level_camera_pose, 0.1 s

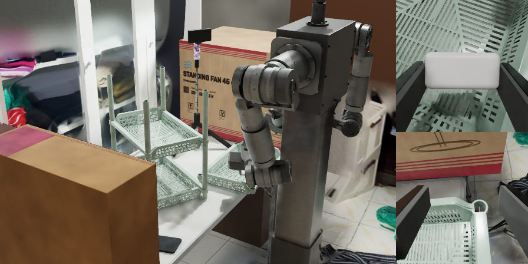R 401 931 2174, 25 66 71, 85 20 -48, 45. L 212 1012 1929, 7 79 61, 99 1 -13, 43. Camera 1097, 0 39 92, 100 0 0
R600733794525566571585520452045 L553753732507579561599501487043

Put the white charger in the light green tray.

L553756734507579561599501488038
